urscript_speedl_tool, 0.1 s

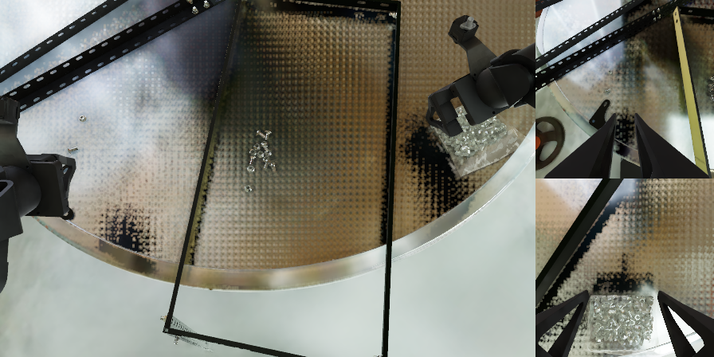R 268 587 360, -17 94 30, 87 0 48, 99. L -304 504 231, 5 75 66, 100 -1 -6, 26. Camera 607, -5 92 38, 100 5 0

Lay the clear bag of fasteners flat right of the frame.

speedl(in_tool([0.013, -0.001, -0.014, 0.00, 0.00, 0.00]), a=5) # right
rq_move(0) # right
speedl(in_tool([0.000, 0.000, 0.000, 0.00, 0.00, 0.00]), a=5) # left
rq_move(184) # left
